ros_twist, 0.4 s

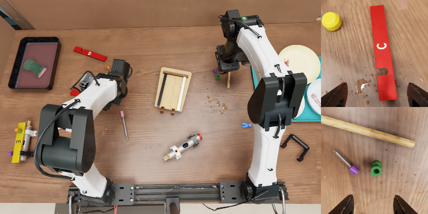R 466 -201 86, 1 0 -100, -100 -8 -1, 40. L 364 301 69, 20 63 -75, 94 -35 -5, 59. Camera 63 38 795, 33 2 -95, -2 -100 -3

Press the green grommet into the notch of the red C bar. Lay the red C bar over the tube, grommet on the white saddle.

right_twist: {linear: {x: 0.002, y: -0.002, z: -0.002}, angular: {x: -0.01, y: -0.01, z: -0.01}}
right_gripper: {position: 0.039}
left_twist: {linear: {x: 0.019, y: 0.032, z: -0.024}, angular: {x: 0.03, y: -0.06, z: 0.09}}
left_gripper: {position: 0.060}
